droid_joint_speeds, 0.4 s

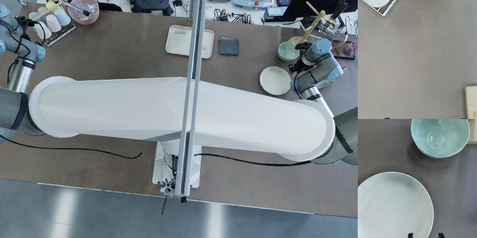R joints 70 -84 95 -76 126 21, 565 -627 154, 12 -3 -99, 16 -99 5, 36. L joints -94 -87 -106 -71 -135 9, 447 805 284, -3 2 -100, -5 -100 -2, 87. Camera -213 -11 1449, 31 2 -95, 10 -100 1

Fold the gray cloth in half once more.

[-0.21, 0.43, -0.37, 0.23, -0.21, 0.38, 0.59, 0.00, 0.00, 0.00, 0.00, 0.00, 0.00, 0.00]
